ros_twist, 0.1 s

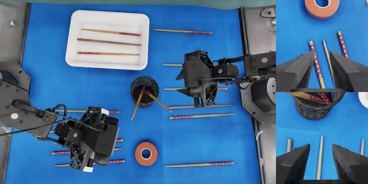R 11 -135 121, 3 54 -84, 99 12 11, 28. L -167 75 127, -22 -49 -84, -97 21 13, 19. Camera -133 2 665, 21 -1 -98, 2 -100 2

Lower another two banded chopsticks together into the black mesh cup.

right_twist: {linear: {x: 0.027, y: -0.004, z: -0.086}, angular: {x: -0.61, y: 0.07, z: -0.13}}
right_gripper: {position: 0.028}
left_twist: {linear: {x: -0.042, y: 0.010, z: -0.087}, angular: {x: 0.64, y: -0.12, z: 0.22}}
left_gripper: {position: 0.019}
